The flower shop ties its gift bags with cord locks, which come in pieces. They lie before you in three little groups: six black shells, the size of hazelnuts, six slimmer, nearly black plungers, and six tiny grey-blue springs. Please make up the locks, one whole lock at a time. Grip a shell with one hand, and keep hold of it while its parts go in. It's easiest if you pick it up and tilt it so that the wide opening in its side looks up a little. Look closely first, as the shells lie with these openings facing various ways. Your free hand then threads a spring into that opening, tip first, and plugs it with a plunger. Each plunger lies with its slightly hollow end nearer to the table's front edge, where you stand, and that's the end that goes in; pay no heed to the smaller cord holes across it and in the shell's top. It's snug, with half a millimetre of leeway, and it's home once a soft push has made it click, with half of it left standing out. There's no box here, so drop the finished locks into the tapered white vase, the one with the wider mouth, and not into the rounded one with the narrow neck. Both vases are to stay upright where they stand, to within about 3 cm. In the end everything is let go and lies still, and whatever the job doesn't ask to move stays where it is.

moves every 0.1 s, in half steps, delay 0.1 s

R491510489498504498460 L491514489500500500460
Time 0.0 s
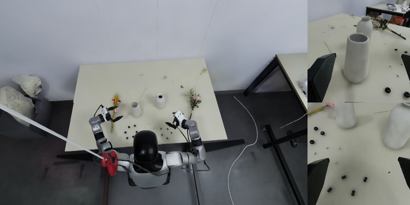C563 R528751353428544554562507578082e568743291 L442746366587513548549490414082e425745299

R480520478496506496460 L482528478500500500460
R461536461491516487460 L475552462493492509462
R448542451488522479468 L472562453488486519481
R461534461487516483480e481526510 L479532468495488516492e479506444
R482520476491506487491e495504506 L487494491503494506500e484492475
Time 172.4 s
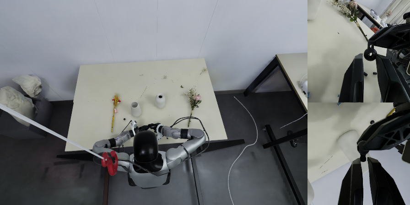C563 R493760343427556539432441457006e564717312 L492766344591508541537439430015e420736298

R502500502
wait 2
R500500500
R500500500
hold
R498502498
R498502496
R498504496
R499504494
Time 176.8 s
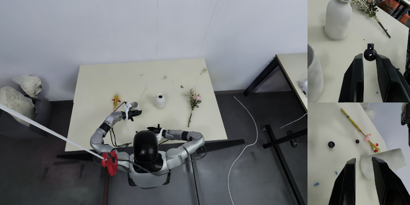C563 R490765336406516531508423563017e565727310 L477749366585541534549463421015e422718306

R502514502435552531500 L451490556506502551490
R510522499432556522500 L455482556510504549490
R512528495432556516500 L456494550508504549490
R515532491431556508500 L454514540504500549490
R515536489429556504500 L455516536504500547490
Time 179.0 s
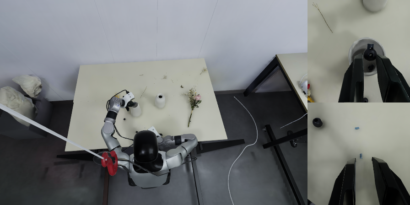C563 R494781335459566563583499556017e558740312 L464752382553578532554498416015e437712319

L500500500500500500510
hold
hold
hold
L501484486
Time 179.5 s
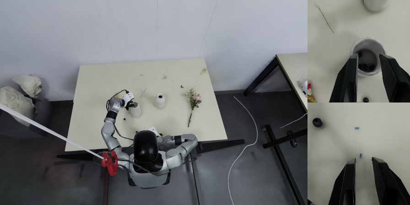C563 R494781335459566563583499556017e558740312 L464752382553578533554498416025e436711317

L502468474
L500472434500508504500
L502486404499516510500
L494510401500538524500
L495528417501556538500
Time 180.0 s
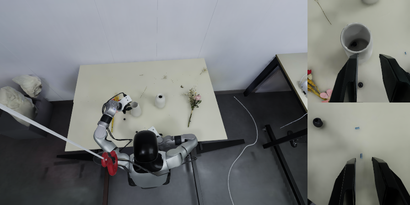C563 R494780335459566563583499556017e558740312 L461747369550581529548502412025e428707311

L472550451504564549500
L454564470503564552500
L449570492504564551500
L442576503502562550500
L437578513502558548500
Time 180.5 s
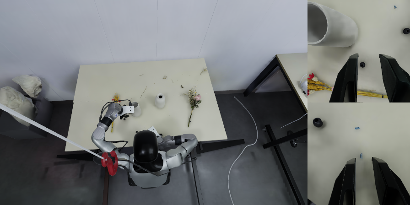C563 R494780335459566563583499556017e558740312 L455759363528595512498513401025e428709311

L434578518504558549500
L438576523504556547500
L442576525502556546500
L450566520502550542500
L456556516503544538500
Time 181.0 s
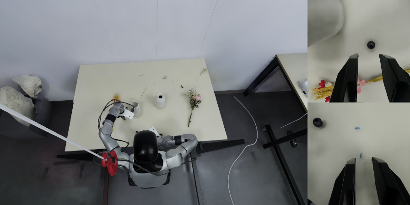C563 R494780335459566563583499556017e558740312 L446776367499600508453506412025e434716317

L469542505502530528500
L482536500500522522500
L488522497501510512500
L494514495499504506500
L496510496
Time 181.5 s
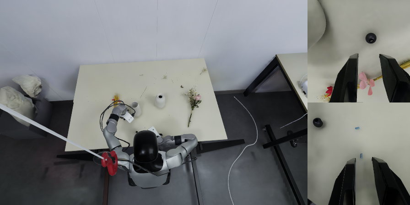C563 R494780335459566563583499556017e558740312 L443782368487598511438500421025e438719320

L492506497
L494506497
L494506497
L494504497
L496502500
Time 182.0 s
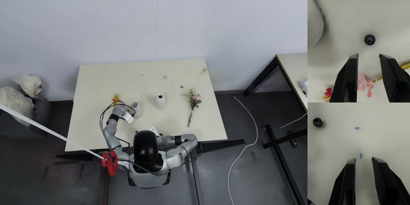C563 R494780335459566563583499556017e558740312 L443782368486598511439500421025e438719320

hold
hold
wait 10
R498506500 L502506498
R498512502 L504512496
R495520506500498500500 L506520495500502500500
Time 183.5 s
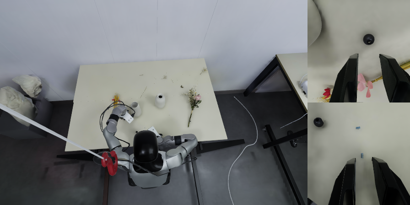C563 R494781334458566563583500556017e558741312 L442783368486598510439500420025e438720320

R497524510 L508524495
R495526510 L508526495500504500500
R495524510502498498500 L508524495
R497520508 L506518497
R499518508 L506516497
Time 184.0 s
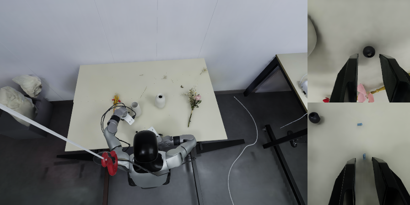C563 R492786336458566562582500557017e556743311 L444788366486598510438499421025e438722320

R500512504 L504508498
R500506504 L502504498
hold
hold
hold
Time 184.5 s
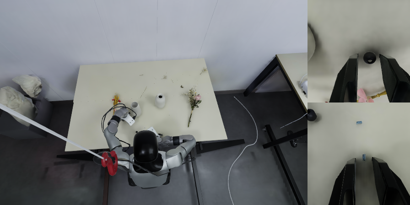C563 R492787336458566562582500557017e556744311 L444789366486598511438500422025e438722320

hold
hold
hold
hold
hold
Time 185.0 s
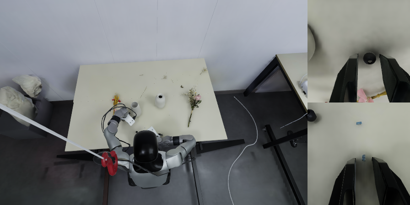C563 R492787336457566562582499557017e556744311 L444789366486598511438500422025e438722320

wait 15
R500500498500500500482 L500500500500500500474
R500500498500500500482 L500500500500500500474
R502500500500500500493 L500500500500500500486
L500500500500500500486
L500500502500500500486
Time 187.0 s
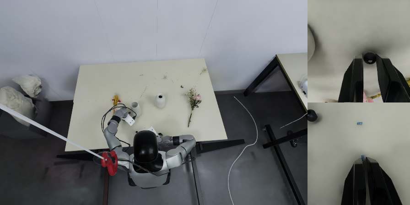C563 R492787336457566562582499557003e556743312 L444789366486598511438500422015e437722319

hold
R502486500498494498498 L502488500500502500490
R500474500498488496498 L506478497502504498490
R496462502495462488498 L515472493513518493490
R488456501493442483498 L523474492521528490490
R494460503492426473498 L535476485529540488490
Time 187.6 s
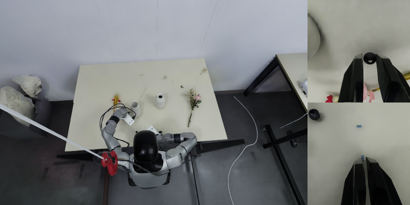C563 R493782338453569554570492571003e556736315 L444784366490598518433507426015e433718317

R494466497491422469498 L548478482533548487490
R500466504497420466498 L556476479535552485490
R503466506503420466498 L560476477536552483490
R507464515511422467498 L564476475536552483490
R505462516515420469498 L566474476536552483490
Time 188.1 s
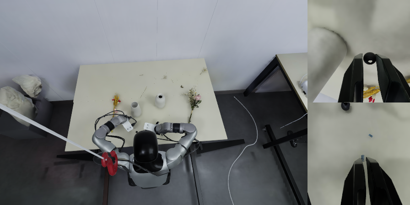C563 R493774339448583521513483598003e553719322 L454778361510590543415530457015e424713308

R502460520521420472498e479462510 L569474474535550485490
R500458522526418476498e483468507 L569476472535550485490
R496456526532418481498 L567478470536550483490
R496452526536416483498 L567478470536550483490
R498454524537416487498 L567478468536550483490
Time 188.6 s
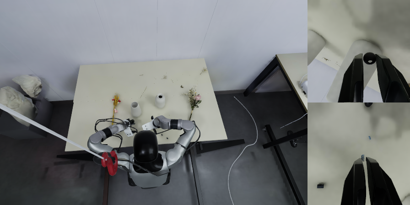C563 R493767341456589507457472586003e550712324 L465773355535575556411545494015e420713302

R498454524537416491498 L567476468536550483490
R496454524538414497498 L565476467536550483490
R496454522540414501498 L565476467535548485490
R496454520539414509498 L563476469538548483490e494528495
R494452518539412513498 L561476469538550483490e496530500
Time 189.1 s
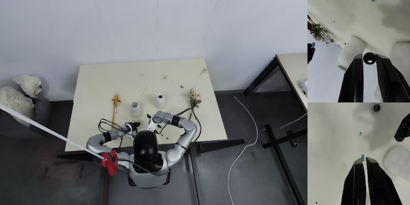C563 R494760345456590502417459536003e550709323 L478768348562555556422551536015e418715299

R491456515536414521498 L564468475542552482490
R493462509534416523498e491522511 L563456485546550480490
R494470503526424524498e485526515 L554464485540546481490
R494472503522432524498 L545466486538544481490
R494480499515454517498 L535470493534538483490
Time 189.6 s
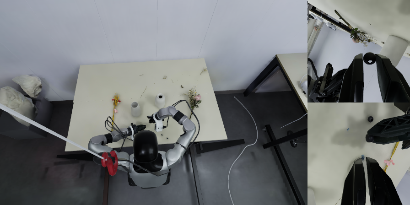C563 R493755347444582490423443470003e550713324 L489765340586533539450543575015e419721301

R497490492509470513498 L529474494529532484490
R495492492505486508498 L522474502521522488490
R491492493505492506498 L520474506515514491490
R488490495504496504498 L514478505509508493490
R490492497502498504498 L510480503506504495490
